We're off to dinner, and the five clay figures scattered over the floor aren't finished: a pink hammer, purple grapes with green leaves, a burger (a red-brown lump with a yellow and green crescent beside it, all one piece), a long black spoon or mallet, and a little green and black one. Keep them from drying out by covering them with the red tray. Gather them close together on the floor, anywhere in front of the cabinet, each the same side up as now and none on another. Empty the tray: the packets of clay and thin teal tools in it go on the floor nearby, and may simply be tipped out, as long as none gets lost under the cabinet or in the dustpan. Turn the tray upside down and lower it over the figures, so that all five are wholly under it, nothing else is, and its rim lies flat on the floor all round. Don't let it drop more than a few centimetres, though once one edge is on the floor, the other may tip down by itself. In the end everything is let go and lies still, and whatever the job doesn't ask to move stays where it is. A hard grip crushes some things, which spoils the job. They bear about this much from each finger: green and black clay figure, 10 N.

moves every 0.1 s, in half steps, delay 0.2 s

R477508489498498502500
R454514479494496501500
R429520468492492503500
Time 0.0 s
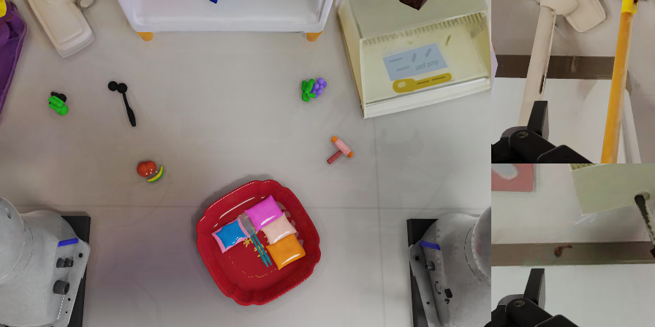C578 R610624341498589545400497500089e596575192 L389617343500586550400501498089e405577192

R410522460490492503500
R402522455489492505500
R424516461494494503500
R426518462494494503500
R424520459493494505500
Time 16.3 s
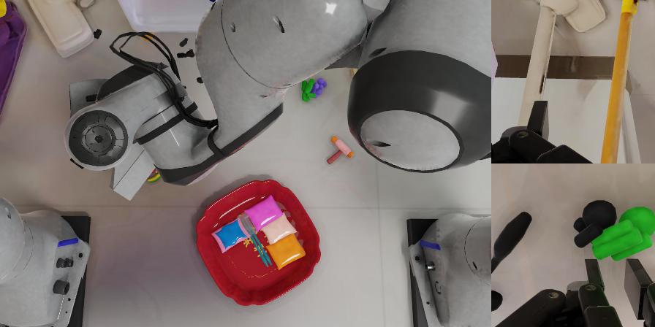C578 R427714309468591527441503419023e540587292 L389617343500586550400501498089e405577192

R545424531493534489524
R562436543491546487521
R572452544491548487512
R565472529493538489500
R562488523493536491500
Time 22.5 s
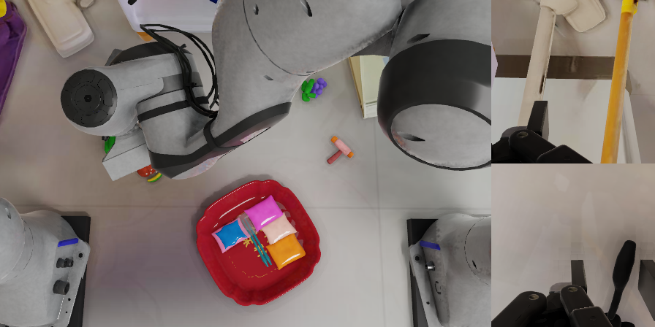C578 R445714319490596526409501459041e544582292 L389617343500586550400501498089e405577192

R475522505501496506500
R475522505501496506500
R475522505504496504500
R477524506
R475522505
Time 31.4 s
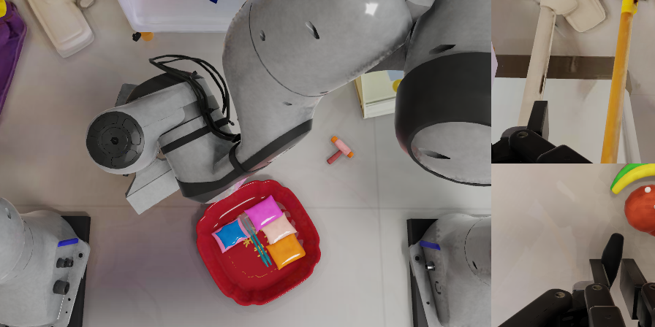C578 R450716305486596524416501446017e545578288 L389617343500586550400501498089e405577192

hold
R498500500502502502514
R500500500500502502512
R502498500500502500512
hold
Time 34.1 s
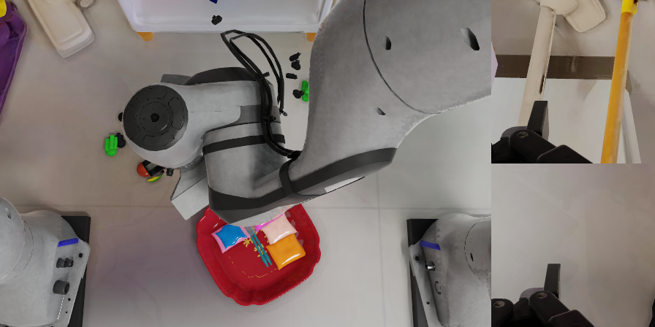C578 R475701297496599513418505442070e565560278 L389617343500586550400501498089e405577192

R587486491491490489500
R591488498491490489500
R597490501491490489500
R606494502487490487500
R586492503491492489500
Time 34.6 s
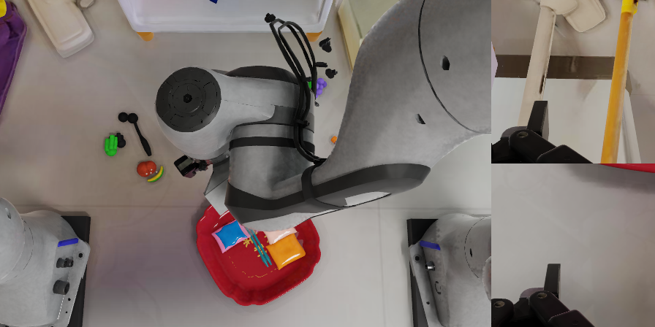C578 R489699296502600506421506440070e571555272 L389617343500586551400501498089e405577192

R586496507491492489500
R590498508489492491500
R601502511485490488500
R580500509489492493500
R581502515489492493500
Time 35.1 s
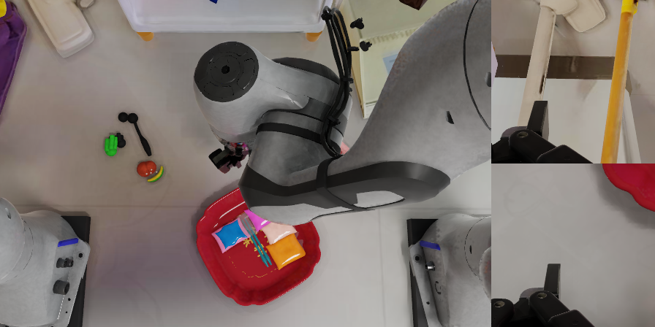C578 R504700297508600498422506437070e576553267 L389617343500586551400501498089e405577192

R585506517487492493500
R596510523485492490500
R574506518487494493500
R570506518487494494500
R565506515487494494500
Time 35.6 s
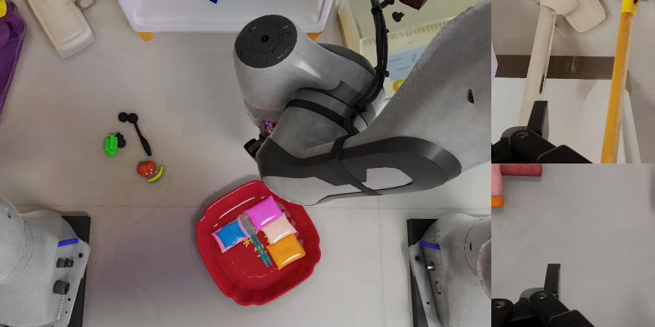C578 R519702301513599491424504435070e579552265 L389617343500586551400501498089e405577192

R565506515487494494500
R561506515489494495500
R551504510488494497500
R538502504490494497500
R530502501492494499500
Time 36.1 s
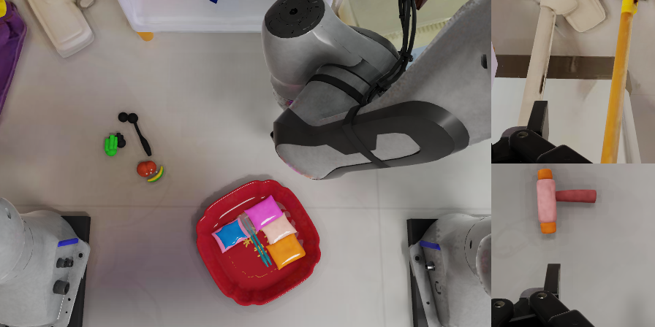C578 R530704305517597485425503434070e580552267 L389617343500586551400501498089e405577192

R526502501492496499500
R526502501492496499500
R526502503492496497500
R526502503492496499500
R526504503492496499500
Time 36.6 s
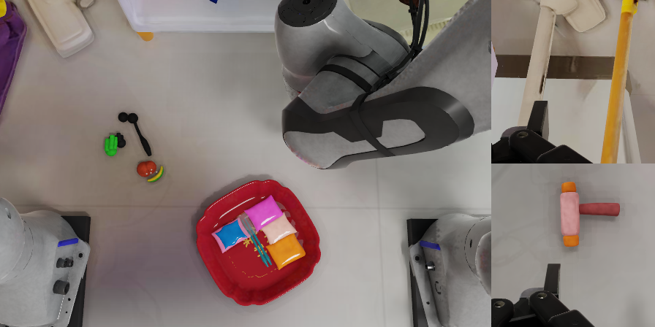C578 R535705306518597482425502433070e581552268 L389617343500586551400501498089e405577192

R522504502492496499500
R516504500494496499500
R510502497494496499500
R508502497494494499500
R506502497494494499500
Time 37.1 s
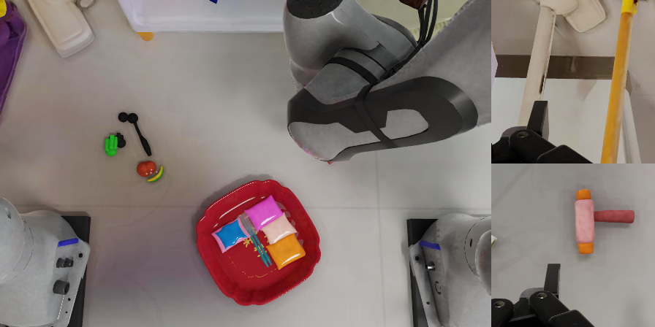C578 R537705307519596480425501434070e581552268 L389617343500586551400501498089e405577192

R506502497496496500500
R504502498
hold
hold
hold
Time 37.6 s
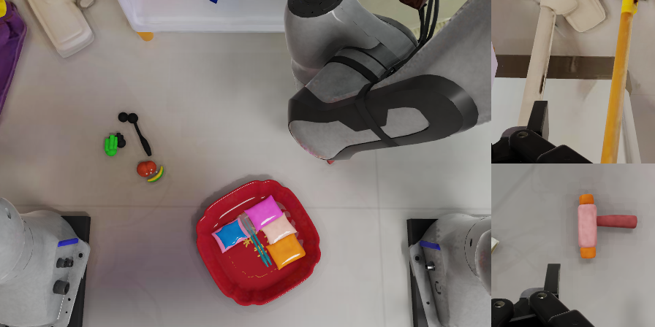C578 R538705307520596479426501432070e581552268 L389617343500586551400501498089e405577192

hold
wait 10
R507506487
R517510474
R524522462498500500500
R531534457
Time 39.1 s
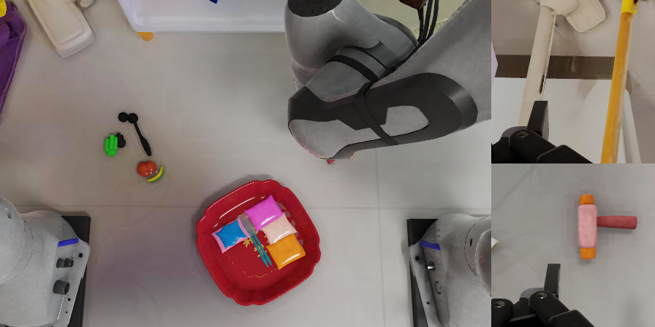C578 R538706306520596479427500432070e581552269 L389617343500586551400501498089e405577192

R526542467
R521550474
R514552481
R513552487
R511540495
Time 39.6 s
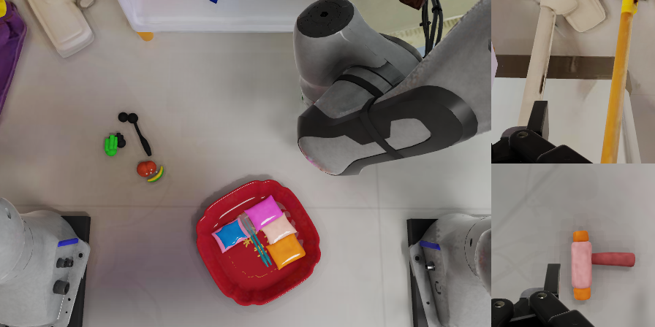C578 R542711300520595477427499432070e581552270 L389617343500586551400501498089e405577192

R508528499
R506518503
R506512505506500501500
R505508507506500501500
R505508507506500501500
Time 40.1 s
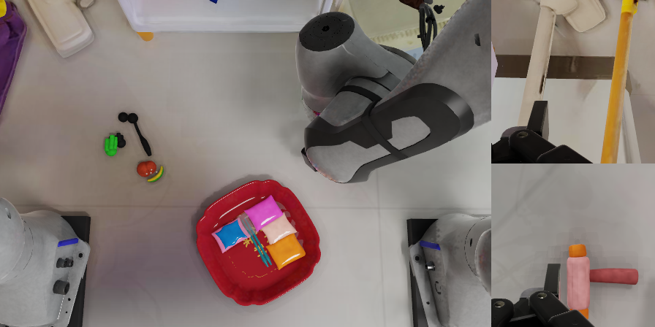C578 R543715298520595476427498432070e580554276 L389617343500586551400501498089e405577192

R506508505506500501460
R504506500504500500460
R502504496502500500460
R498500496500498500460
R498498498500498500460
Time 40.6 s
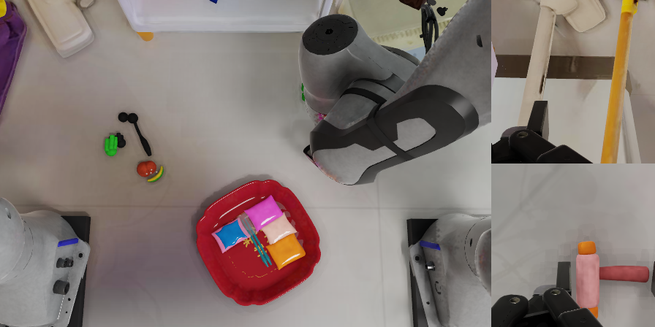C578 R544716299520596478427500432053e580554277 L389617343500586551400501498089e405577192

R498498498500498500460
R498498498500498500460
R498498498500500500460
hold
hold
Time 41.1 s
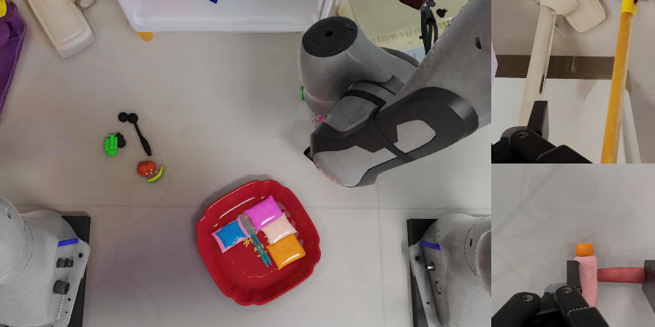C578 R544716299520596479427500432047e580554276 L389617343500586551400501498089e405577192

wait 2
R495478506
R491458511
R460434516500490500490
R432416519500476500490
R410424512500464498490
R399442505498460498490
R412464498496464498490
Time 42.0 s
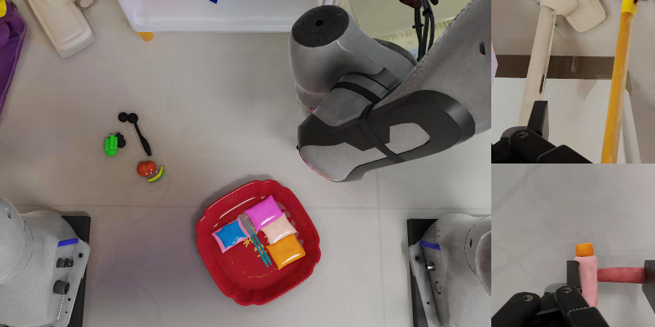C578 R538710301520596480430500429047e580553272 L389617343500586551400501498089e405577192

R415480501496462498490
R413490503494460497490
R419496501492464497490
R411498500492464497490
R405500502492462495490
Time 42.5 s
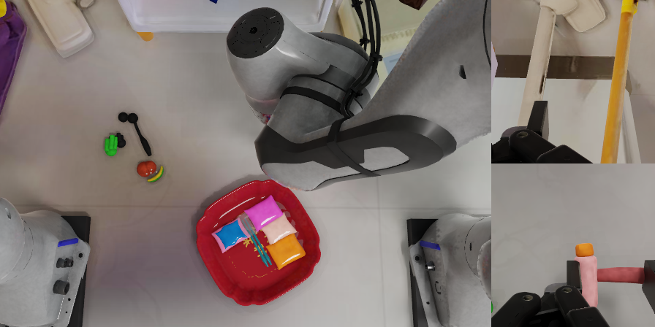C578 R522704301523597488448502415047e577553270 L389617343500586551400501498089e405577192

R413500503492464495490
R407502502492464495490
R403504503492462495490
R413504505494464495490
R409504506494464495490
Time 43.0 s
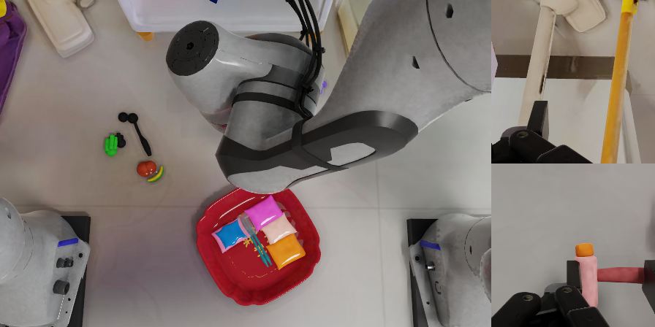C578 R506703301526596493467502406047e571557278 L389617343500586551400501498089e405577192

R405506508494462495490
R412506510494464495490
R408508512494462495490
R406510514494460495490
R414510515495464493490
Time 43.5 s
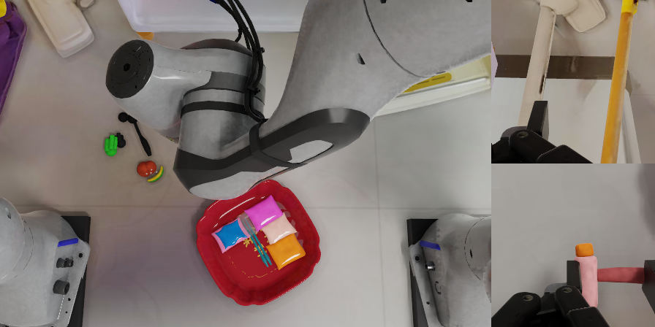C578 R490704300527596498488502401047e563563285 L389617343500586551400501498089e405577192

R418512515497466494490
R426512516497470494490
R434510517496472496490
R444508518496476496490
R454506519498480496490
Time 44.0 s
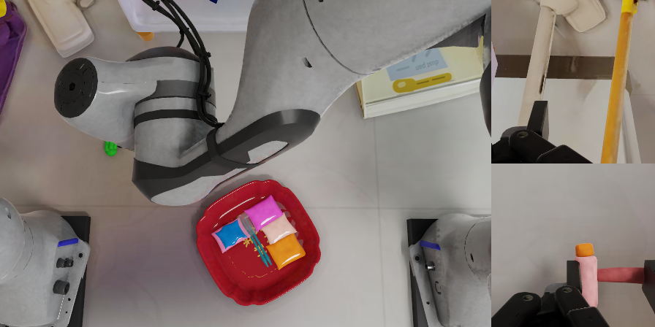C578 R476705299527596503508501400047e555570289 L389617343500586551400501498089e405577192

R470504519499486494490
R474502519499488494490
R478502518498488496490
R476500517498488496490
R478502518498488496490
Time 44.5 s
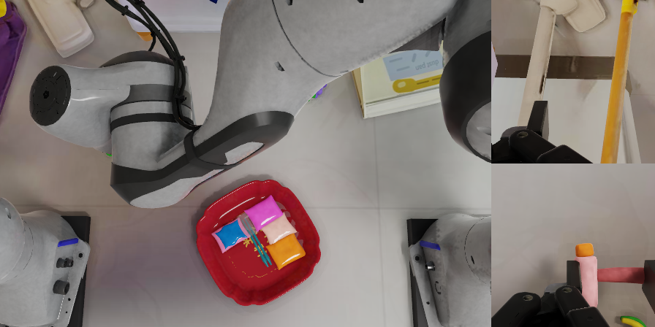C578 R469706299527596505517500401047e550575290 L389617343500586551400501498089e405577192

R478500518500488496490
R478502518500488496490
R484500516501490494490
R490500517499492494490
R494500517498494496490
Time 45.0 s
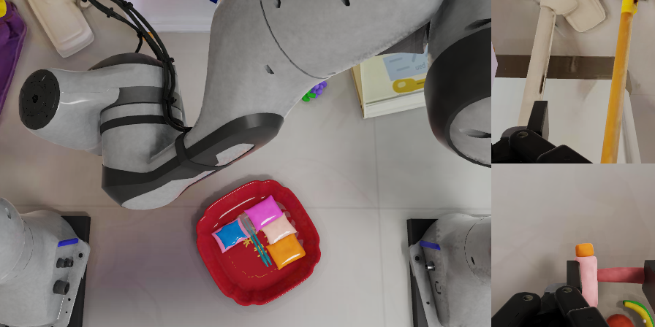C578 R465707299526596506522501402047e548577290 L389617343500586551400501498089e405577192

R496498520498496496490
R498498518
R498498518
R498498514
R499500510
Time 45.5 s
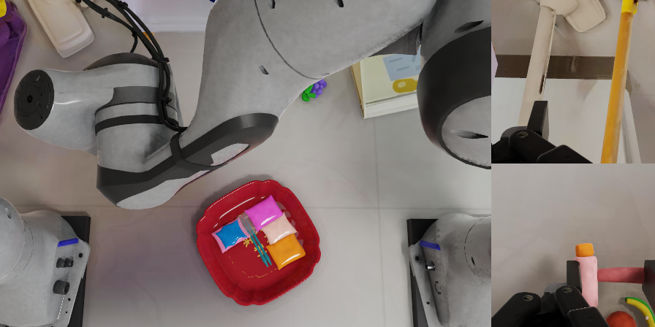C578 R464707300527596507523500403047e547578291 L389617343500586551400501498089e405577192

R500502504
hold
hold
hold
hold
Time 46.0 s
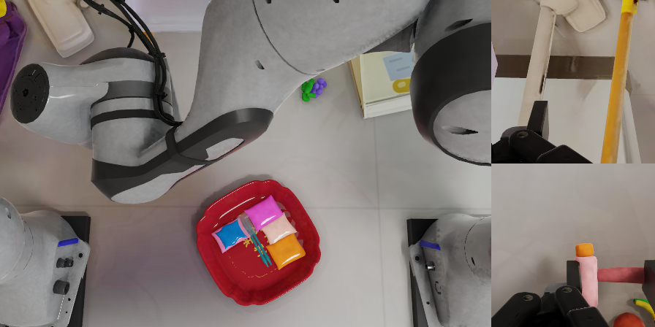C578 R464707302528596507524499403047e547579291 L389617343500586551400501498089e405577192

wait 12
R502510500
R502524500
R502538500
R502552500
R500560500
R496562500
R492550499
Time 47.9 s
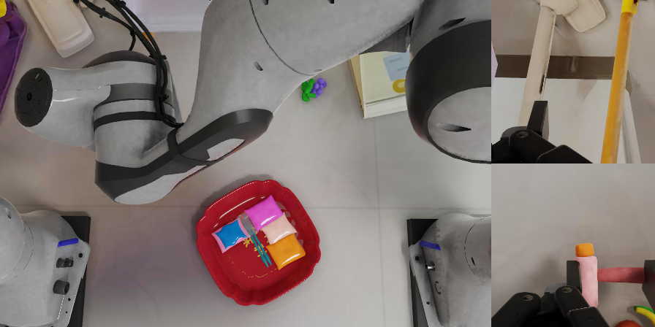C578 R465709302529595507526499403047e546580292 L389617343500586551400501498089e405577192

R490536499
R488522499
R486516500
R486514500
R488512501
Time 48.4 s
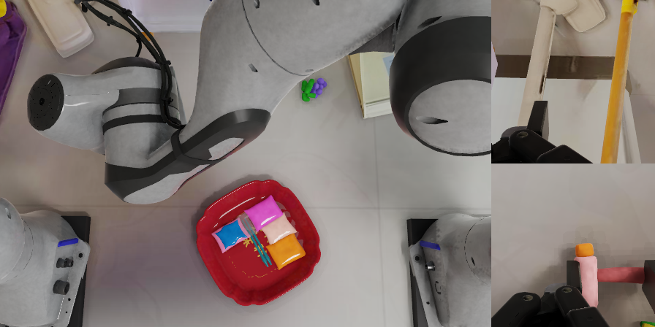C578 R466715301530595506526498403047e544583294 L389617343500586551400501498089e405577192

R492510501502502502514
R494506501502500500512
R498504502500500500512
R498502502500500500506
hold
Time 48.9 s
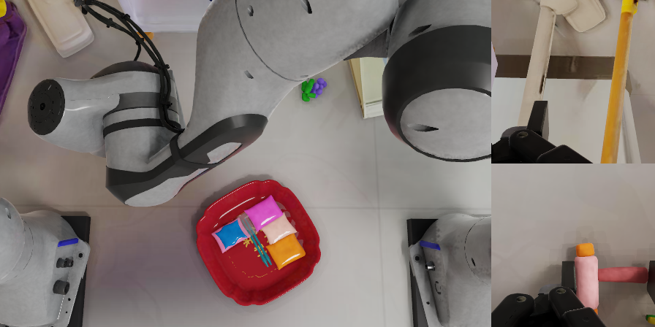C578 R464716301528596507525500403056e543583293 L389617343500586551400501498089e405577192

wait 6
R500474498
R498450498
R525422511500500500508
R558396520502502498508
R589402528502502498505
